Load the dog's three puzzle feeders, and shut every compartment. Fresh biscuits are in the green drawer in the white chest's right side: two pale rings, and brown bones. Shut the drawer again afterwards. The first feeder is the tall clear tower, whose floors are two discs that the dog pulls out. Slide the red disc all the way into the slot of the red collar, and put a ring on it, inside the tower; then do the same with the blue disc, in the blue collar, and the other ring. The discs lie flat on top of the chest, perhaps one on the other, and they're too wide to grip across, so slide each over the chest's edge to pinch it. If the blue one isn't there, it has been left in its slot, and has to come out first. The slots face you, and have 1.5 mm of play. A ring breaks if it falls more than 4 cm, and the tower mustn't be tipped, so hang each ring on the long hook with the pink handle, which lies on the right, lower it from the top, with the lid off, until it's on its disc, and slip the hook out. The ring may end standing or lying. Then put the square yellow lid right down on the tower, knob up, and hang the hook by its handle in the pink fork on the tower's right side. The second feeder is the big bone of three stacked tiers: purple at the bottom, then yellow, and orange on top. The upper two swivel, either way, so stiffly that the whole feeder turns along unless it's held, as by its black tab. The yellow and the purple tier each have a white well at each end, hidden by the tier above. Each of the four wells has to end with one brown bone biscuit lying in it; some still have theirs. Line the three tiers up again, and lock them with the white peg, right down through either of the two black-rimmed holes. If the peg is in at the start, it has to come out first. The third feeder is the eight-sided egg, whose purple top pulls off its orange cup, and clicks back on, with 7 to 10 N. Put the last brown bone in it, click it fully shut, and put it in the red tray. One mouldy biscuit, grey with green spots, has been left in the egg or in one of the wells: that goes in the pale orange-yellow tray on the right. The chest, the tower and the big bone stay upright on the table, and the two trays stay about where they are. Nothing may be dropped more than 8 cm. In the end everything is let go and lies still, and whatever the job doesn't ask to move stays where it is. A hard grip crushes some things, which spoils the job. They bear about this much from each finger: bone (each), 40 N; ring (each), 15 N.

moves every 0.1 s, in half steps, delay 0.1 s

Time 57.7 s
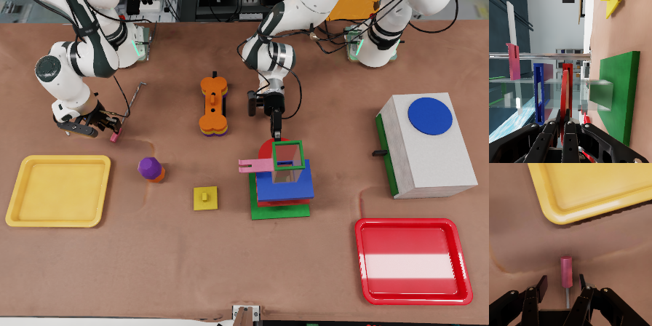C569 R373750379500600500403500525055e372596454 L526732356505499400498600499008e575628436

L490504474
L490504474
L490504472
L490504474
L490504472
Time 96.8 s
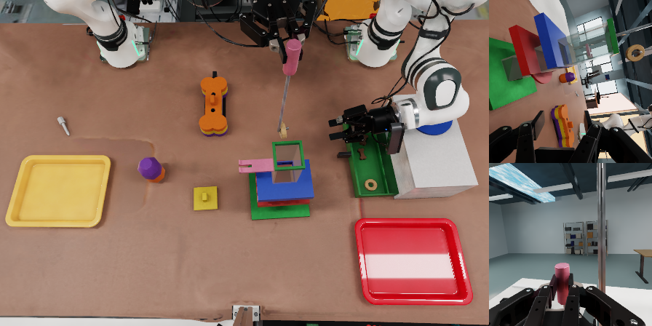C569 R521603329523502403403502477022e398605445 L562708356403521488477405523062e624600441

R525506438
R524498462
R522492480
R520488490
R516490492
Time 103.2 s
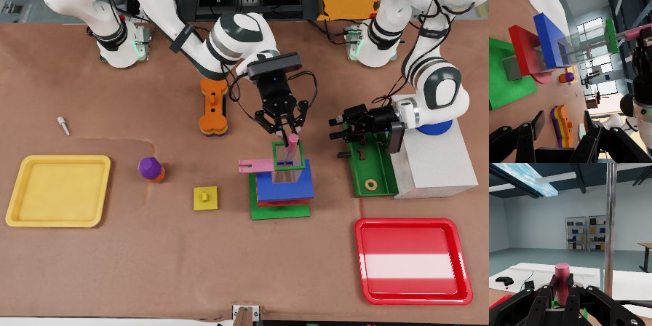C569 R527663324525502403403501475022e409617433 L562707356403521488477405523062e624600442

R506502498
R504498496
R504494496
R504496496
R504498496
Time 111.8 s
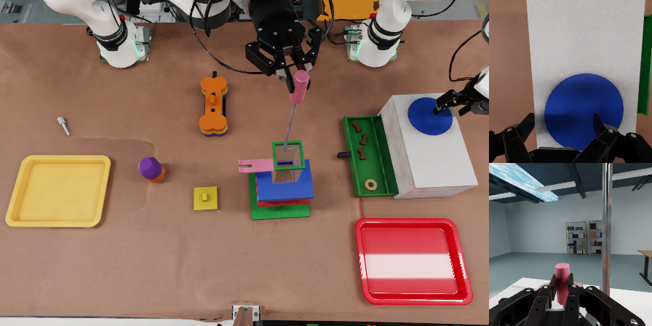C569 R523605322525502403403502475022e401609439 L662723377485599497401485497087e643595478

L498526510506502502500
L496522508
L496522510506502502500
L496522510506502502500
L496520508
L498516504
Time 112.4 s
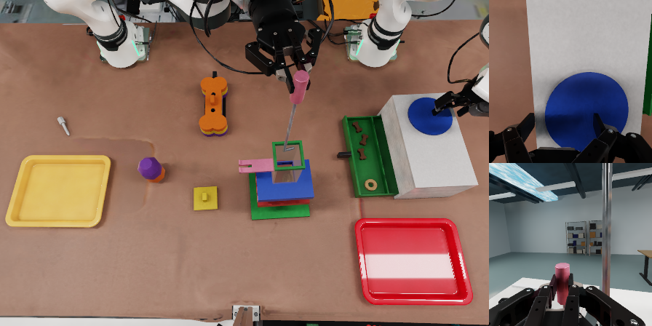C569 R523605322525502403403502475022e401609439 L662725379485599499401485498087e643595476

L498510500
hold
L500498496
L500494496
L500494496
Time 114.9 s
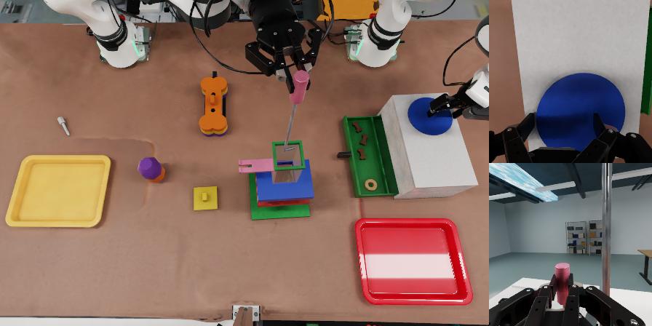C569 R523605322525502403403502475022e401609439 L657726377485599500401485499087e643595474

L454502505
L452500507498494500500
L452500507498494500500
L450500507498494502500
L450498505496494502500
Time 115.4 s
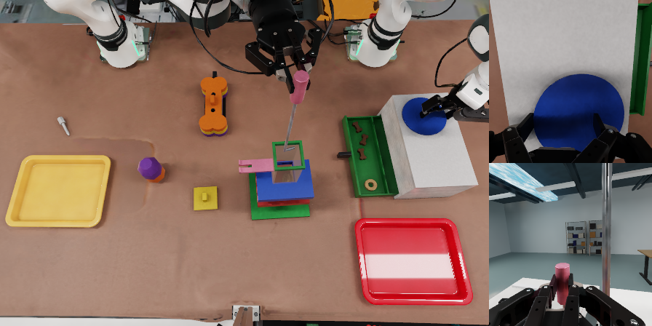C569 R523605322525502403403502475022e401609439 L651727377485599502401485499087e642595474

L450498507496494502500
L450496507496494500500
L450496507496494500500
L450496505494494500500
L450496505494496500500
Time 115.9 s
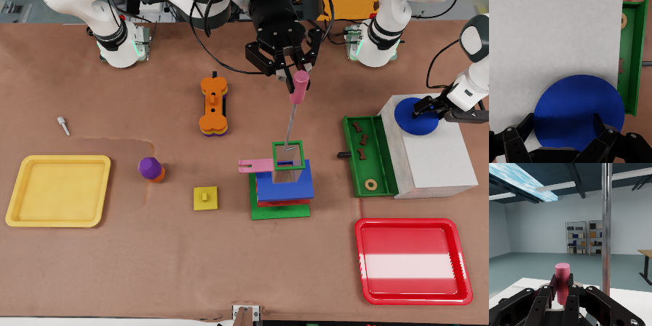C569 R523605322525502403403502475022e401609439 L646727377485599502401485498087e642595474

L452496507494496500500
L452496507494494500500
L462496506494494502500
L472496508494494502500
L480496508494494502500
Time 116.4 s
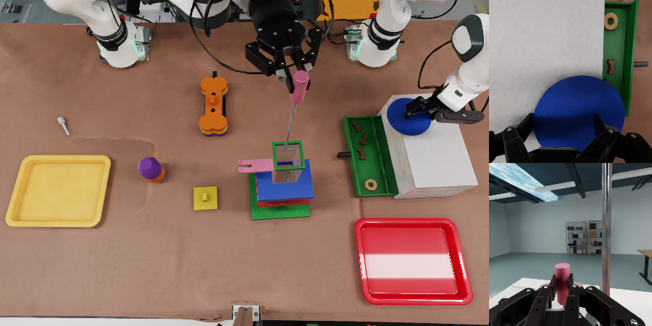C569 R523605322525502403403502475022e401609439 L640727376485599502401485498087e641595474

L484496508496494500500
L484480508496494500500
L484462508496494500500
L482442508492500492500
L482426510492504482500
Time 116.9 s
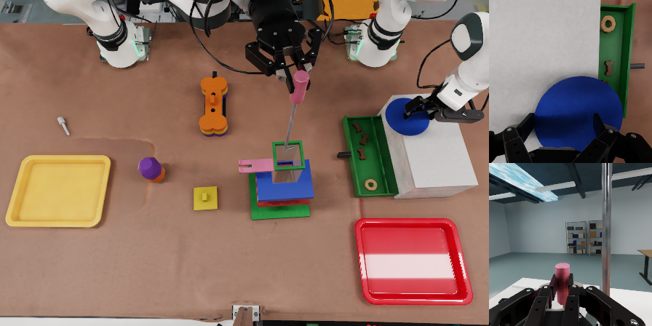C569 R523605322525502403403502475022e401609439 L638723376485599500401485498087e641595478

L480428512490510464500
L484438514487514448500
L484454514487518438500
L486468514487520432500
L488474512489520428500
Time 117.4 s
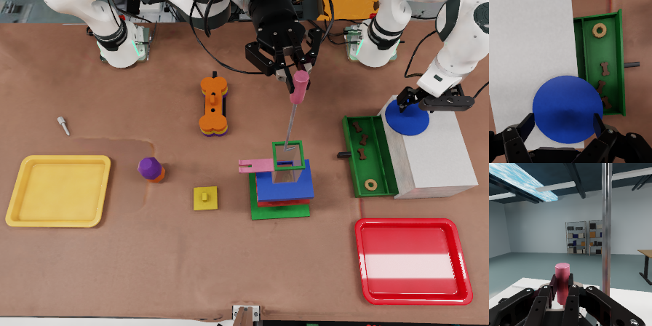C569 R523605322525502403403502475022e401609439 L631713376516599493402516509087e637596487

L490476510489520428500
L488478508489520426500
L486480506487520426500
L480488506487518426460
L472498504487518426460
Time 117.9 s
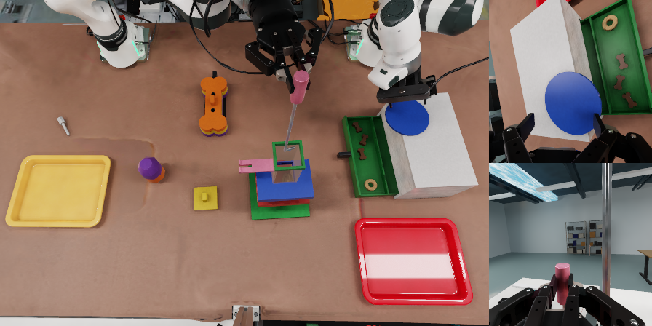C569 R523605322525502403403502475022e401609439 L626709380552584483418554518087e630596487

L460512508485516428460
L448522509483516430465
L434530511481516432481
L422538515479516432488
L420550513479516434500
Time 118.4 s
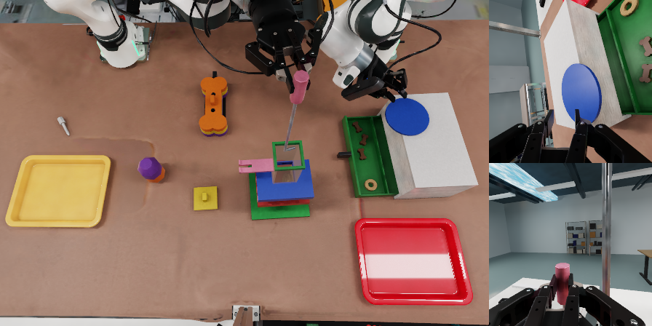C569 R523605322525502403403502475022e401609439 L619709388584544467458590514035e618598468

L418562511479514436500
L440580497479512442500
L462594484481510446500
L484596474483508456500
L500588470486506462500
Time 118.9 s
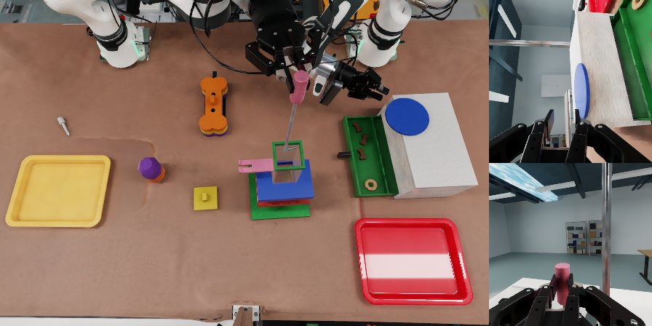C569 R523605322525502403403502475022e401609439 L613718390591507458494600504035e605609434

L498560472490506476500
L490534476492506488500
L482512478494506498500
L480498480494508502500
L480496480494508502500
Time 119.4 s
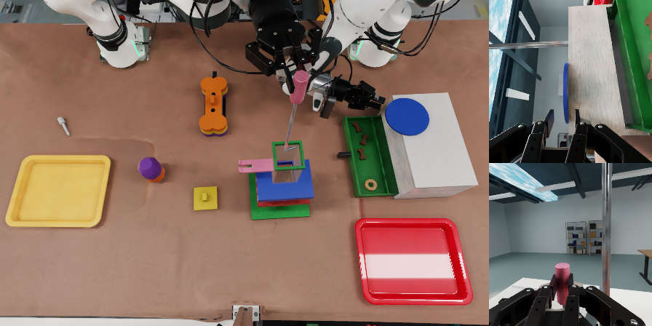C569 R523605322525502403403502475022e401609439 L614725389591498459502600501035e598621420

L484498482496510502500
L488498486496508500500
L494500492498506500500
hold
hold
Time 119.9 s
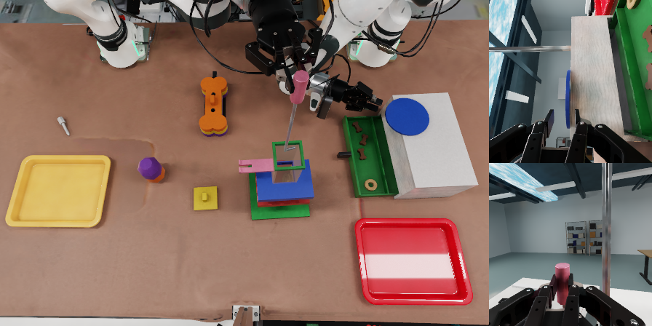C569 R523605322525502403403502475022e401609439 L612724387590498456502600500035e597621421

L506502500
L506502500
L504502502
hold
hold
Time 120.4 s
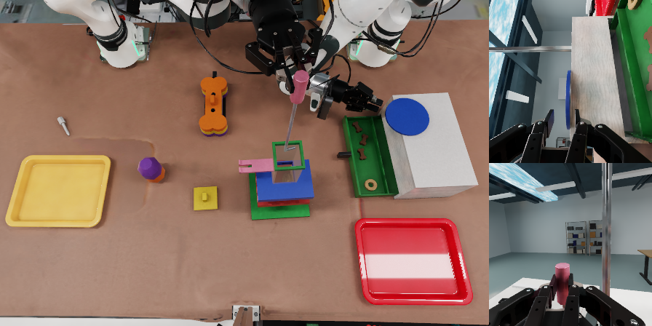C569 R523605322525502403403502475022e401609439 L612724387590498456502600499035e597621420

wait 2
L512502498
L522504492
L536504484
L546506479
L548506479
L544502483
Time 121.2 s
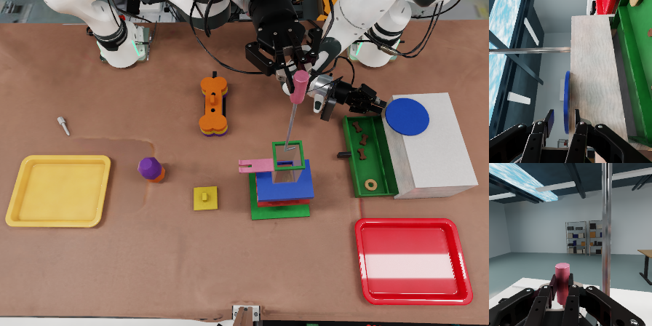C569 R523605322525502403403502475022e401609439 L617725385589496455504600499035e598621420

L534500488
L526498490
L518496492
L512496494
L510498496
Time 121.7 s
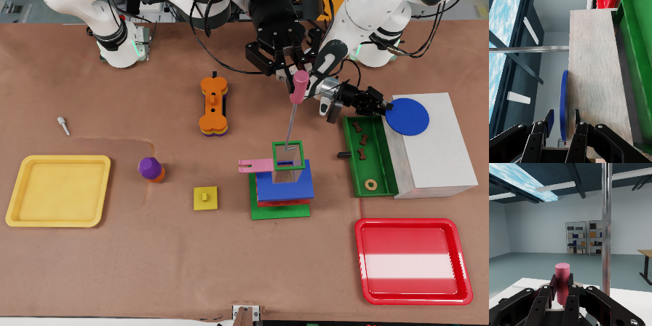C569 R523605322525502403403502475022e401609439 L620725384589496455504600499035e600620420

L508498496
L508500496
L508498496
L506498496500498502465
L502498498500498502465
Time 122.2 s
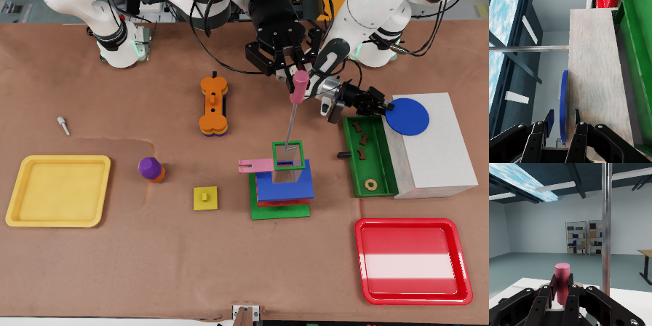C569 R523605322525502403403502475022e401609439 L622725383590498456502600499034e601619420

L498500500502500500466
L496500500502500500482
L496502502502500500493
L496502502502500500493
L496502502502500500493
L496502502
L496502502
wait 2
L496484502
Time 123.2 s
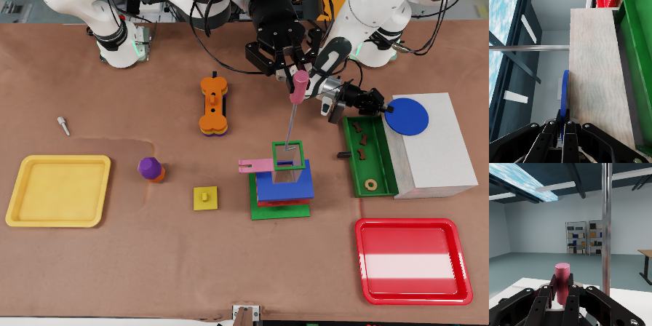C569 R523605322525502403403502475022e401609439 L622725383590498456501600499008e601618421

L492468504
L464458518
L440452535
L401456553498498500493
L367462564498500500493
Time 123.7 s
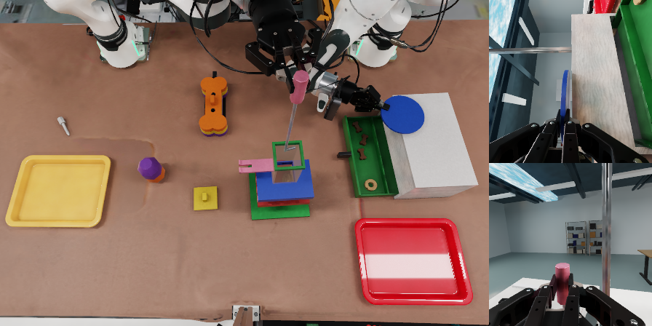C569 R523605322525502403403502475022e401609439 L612721387589502454499600502008e599616425

L335468548504516506493
L320476528510528512493
L324480506514542516493
L336480488516548518493
L344478468510558516493e511466548
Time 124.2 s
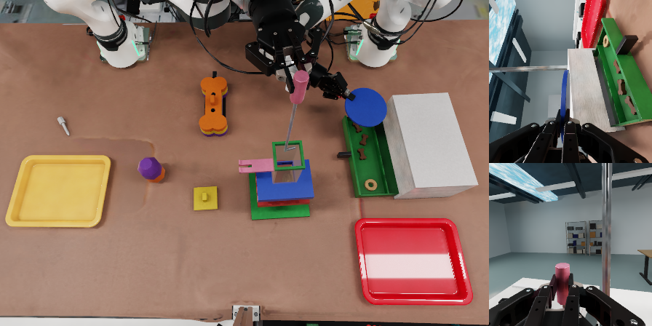C569 R523605322525502403403502475022e401609439 L579720391573516434491599513008e594614433

L348474460506562514493e515468544
L350474460498566508493
L354478462492566504493
L356478464484566500493
L356480466478564496493
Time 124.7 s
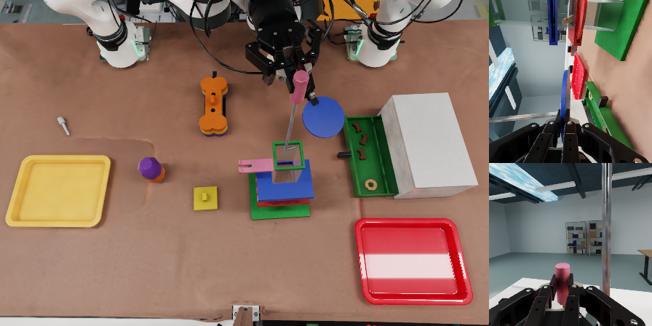C569 R523605322525502403403502475022e401609439 L551716384540519411492598518008e594611438

L362482464472558494493
L370488460468552492493
L401502445474536494493
L433512429478522496493
L467514418486508498493
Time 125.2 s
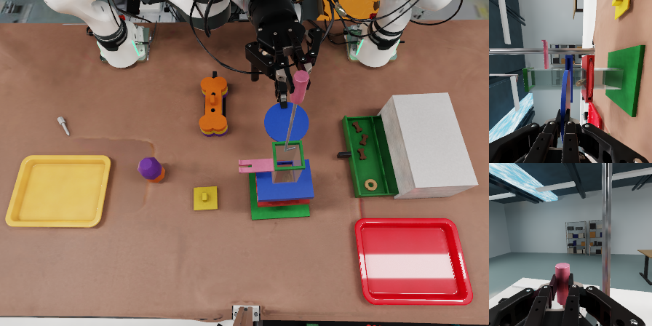C569 R523605322525502403403502475022e401609439 L528712375505503400501600503008e591613438

L483512412490498502493
L489512434494494502493
L491512456498494504493
L490514474498496504493
L490514482
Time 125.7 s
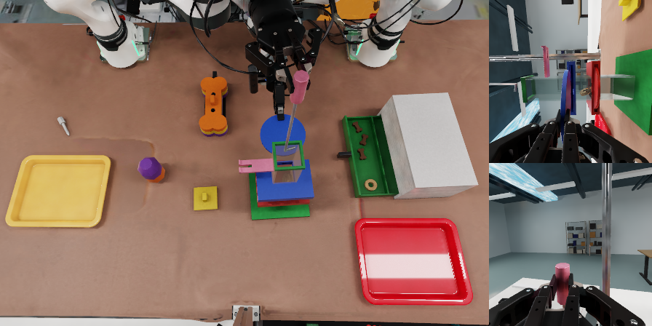C569 R523605322525502403403502475022e401609439 L527712368505500400502600500008e590615435

L492514484498496504493
L494514484498496504493
L496514484498496504493
L498510488
L500506494
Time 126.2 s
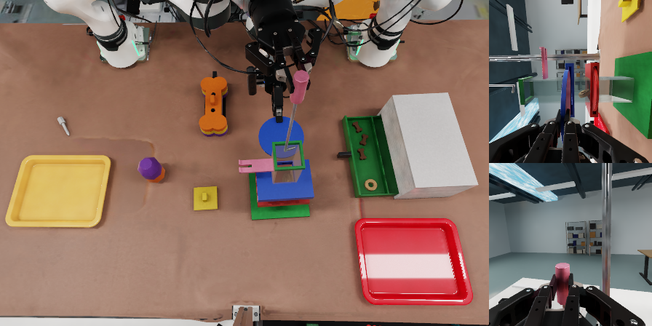C569 R523605322525502403403502475022e401609439 L526714365506501400502600501008e590617433

hold
L500496504
L500492506
L500492506
L500492504
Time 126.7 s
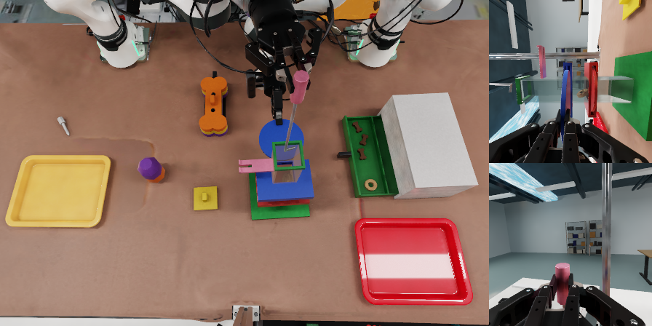C569 R523605322525502403403502475022e401609439 L526715365507500400500600500008e589618432

L502494504
L502494502
L504494500
L504496500
L504496500
L504496500
L504496500
L504496500
L504496500
L504496500
L504496502
L504498502
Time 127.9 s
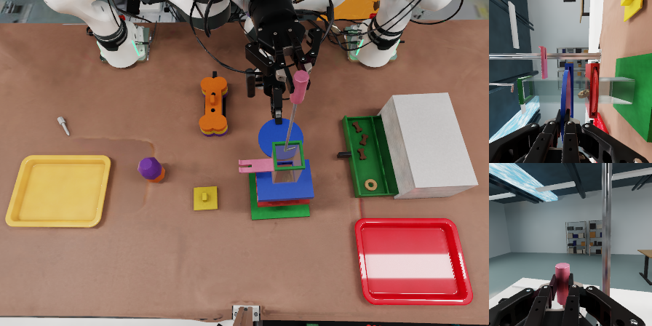C569 R523605322525502403403502475022e401609439 L526714365506499400500600499008e589618432

hold
hold
hold
hold
hold
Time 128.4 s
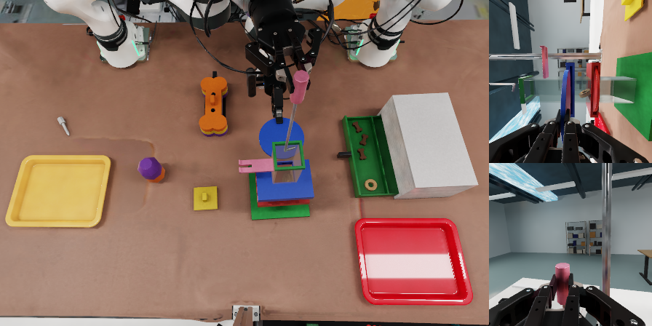C569 R523605322525502403403502475022e401609439 L526714366506499400500600499008e589617433

hold
L496506496
L494508494498500502493
L492510492
L490512488
L488510488
L486510486
L484508486
L482508484
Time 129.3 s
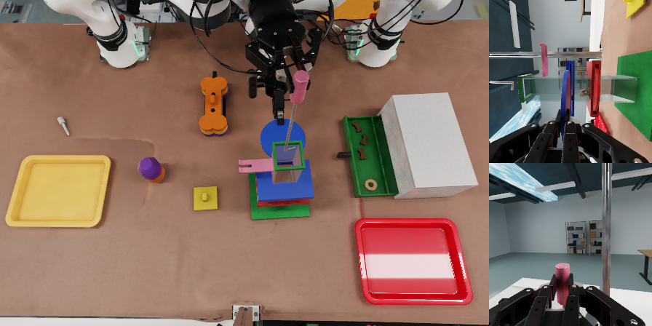C569 R523605322525502403403502475022e401609439 L527714364507498400500600498008e589617433

L482510486
L482510488
L482510490
L482510490
L482510490
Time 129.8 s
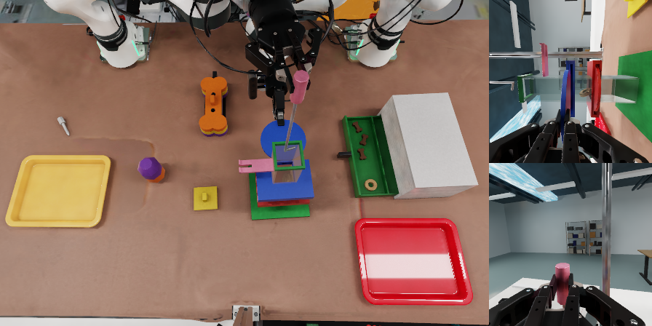C569 R523605322525502403403502475022e401609439 L527713364506498400500600498008e589618432

L484510492
L488512494
L492512496
L496512496
L500508496
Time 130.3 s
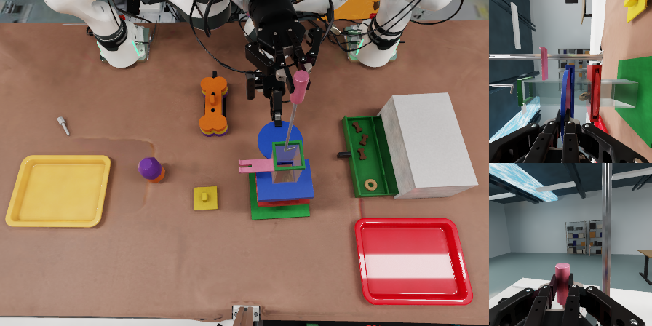C569 R523605322525502403403502475022e401609439 L525714363506498400499600498008e588618432

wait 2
L504500504
L504500504
L504500504
L504500504
L502500498
L500500494
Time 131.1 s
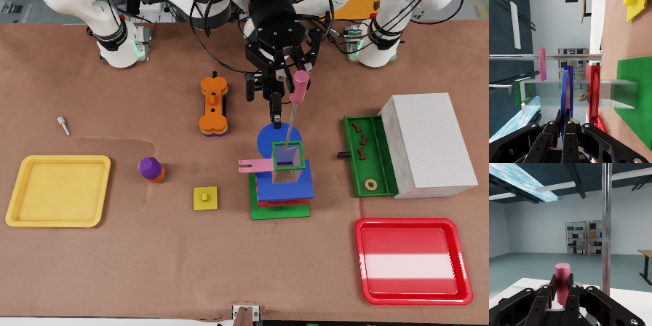C569 R523605322525502403403502475022e401609439 L525715362506498400499600498008e588619431

L500502488
L498502482
L498502482
L496502478
L496500476
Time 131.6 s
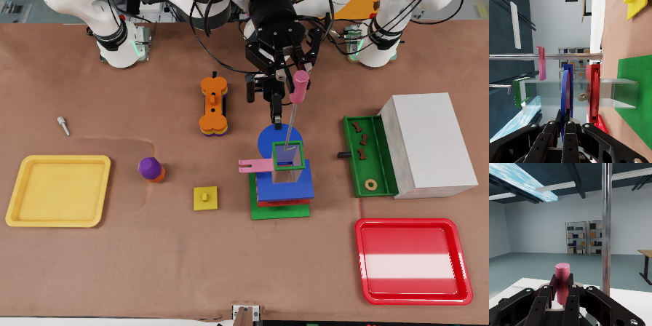C569 R523605322525502403403502475022e401609439 L525715361506497400500600497008e588620430

L496500476
L496500474
L494500474
L494500474
L494500472
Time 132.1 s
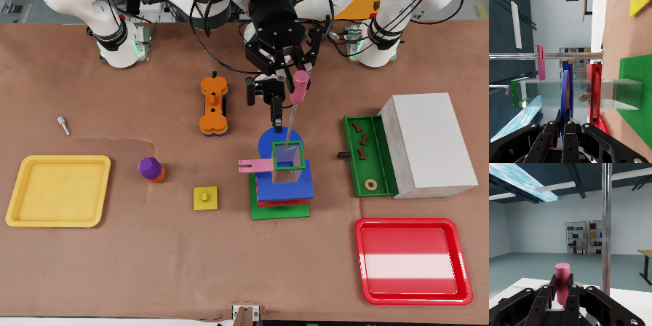C569 R523605322525502403403502475022e401609439 L526715358507497400500600497008e588620429

L496500472
L496500474
L496500472
L496500472
L496500474
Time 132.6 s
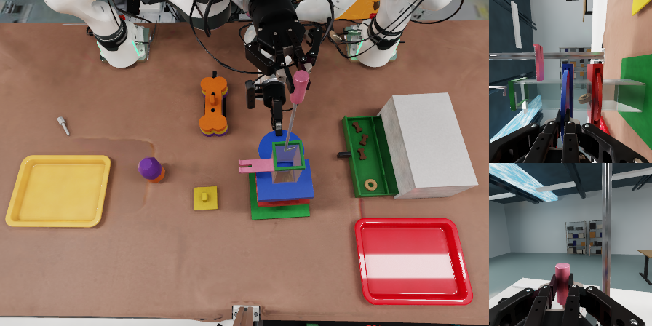C569 R523605322525502403403502475022e401609439 L526715355507497400500600497008e588621429

L496500472
L496500472
L494500474
L494500472
L494500472
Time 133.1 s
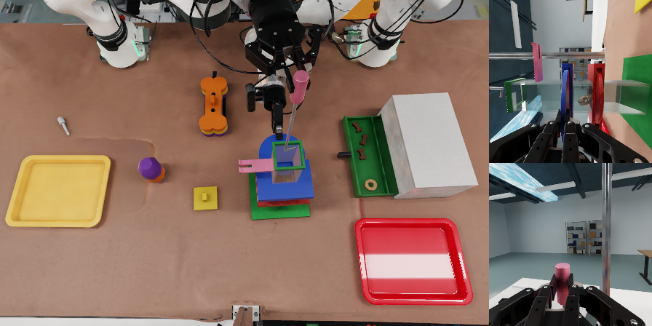C569 R523605322525502403403502475022e401609439 L526715352507497400500600497008e589621428

L496500472
L496500472
L496500472
L496500474
L496500472
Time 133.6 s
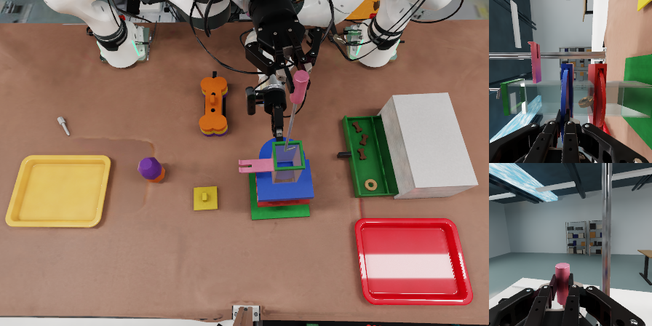C569 R523605322525502403403502475022e401609439 L526715349507497400500600497008e589621427

L496500470
L498500472
L498500472
L498500470
L498500472
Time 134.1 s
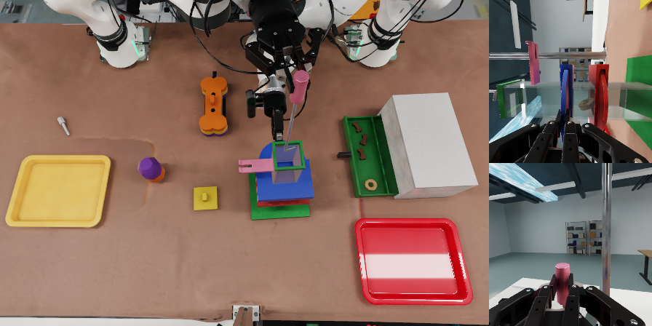C569 R523605322525502403403502475022e401609439 L526715346507497400500600497008e590621426

L498500470
L498500468
L498502470
L498502470
L500502470
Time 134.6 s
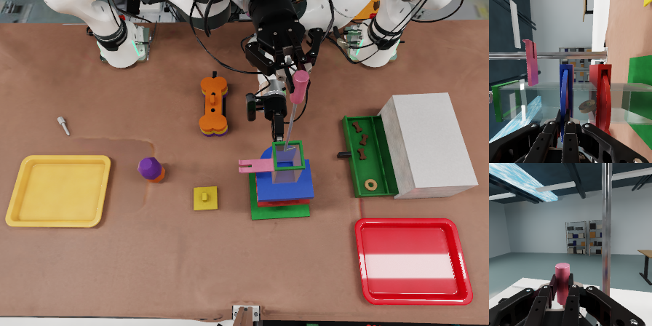C569 R523605322525502403403502475022e401609439 L526715343507497400500600497008e590622425

L500502472
L500502470
L500502470
L500502470
L500502470
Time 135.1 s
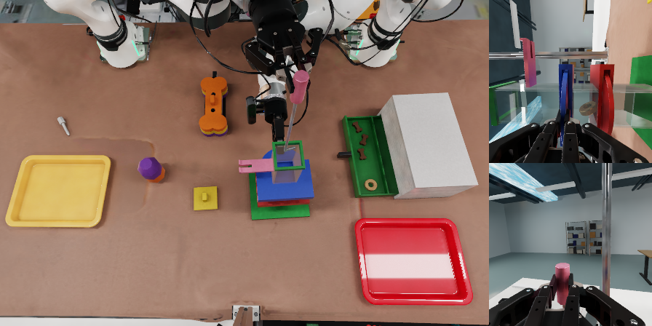C569 R523605322525502403403502475022e401609439 L526715340506497400500600497008e591622424

L500502470
L498502472
L498502476
L498502480
L498502484
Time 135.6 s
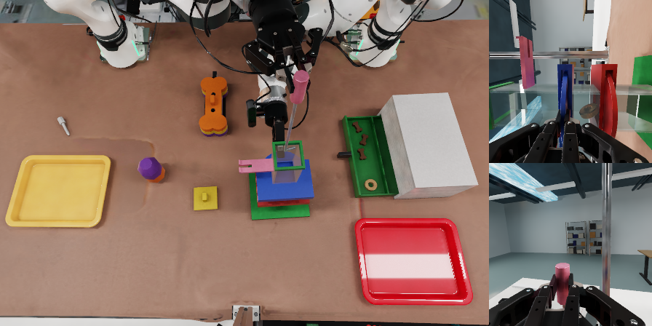C569 R523605322525502403403502475022e401609439 L526715337507497400500600497008e591623424

L498502486
L498502488
L500500500500500500493
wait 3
L500500498500500500528
L500500498500500500528
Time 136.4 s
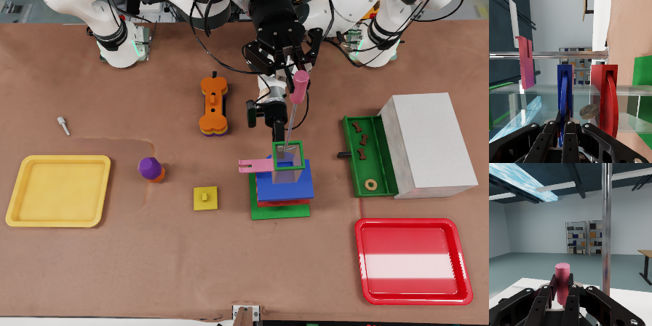C569 R523605322525502403403502475022e401609439 L526715337507497400500600497013e591623424

L500500498500500500528
L500500498500500500516
hold
hold
L496500516
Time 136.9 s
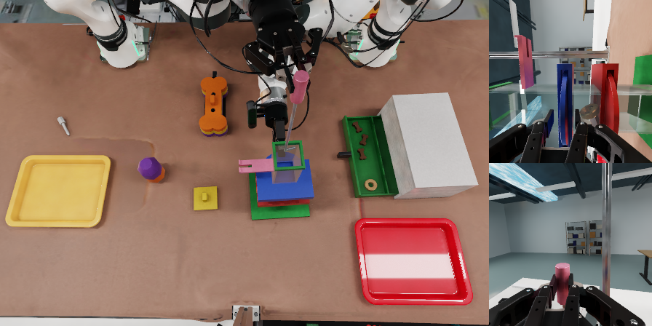C569 R523605322525502403403502475022e401609439 L526715337506497400500600497036e591623424

L496500532
L495500562
L499500590
L527506608510498506500
L551510613520496514500
L589512571536494528500
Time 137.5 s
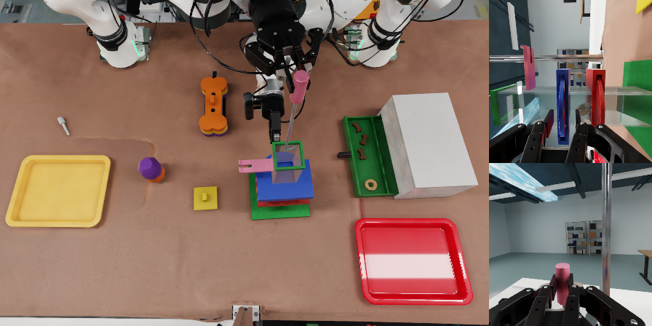C569 R523605322525502403403502475022e401609439 L525720350506504400497600504036e594619426

L620506525546494535500
L646502486554490539500
L664498470556486541500
L666500476556482541500
L658504486556478541500
